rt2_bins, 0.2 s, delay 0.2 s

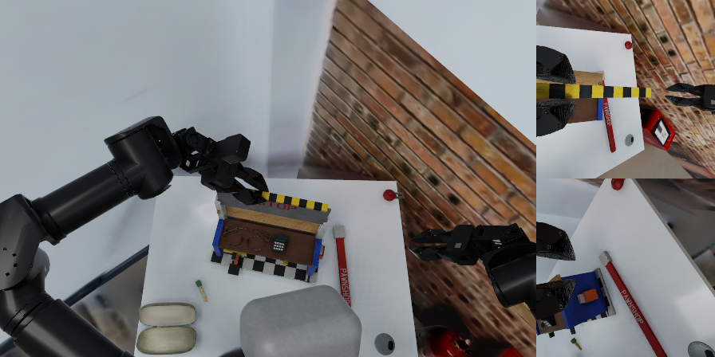R 352 -352 230, 21 55 -81, -84 52 14, 23. L 427 47 370, -13 -69 -72, -98 18 0, 18. Camera 75 47 1248, 41 -1 -91, 1 -100 2

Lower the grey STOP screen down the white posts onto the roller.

0 128 128 128 128 128 128 189 128 128 125 128 128 128 255
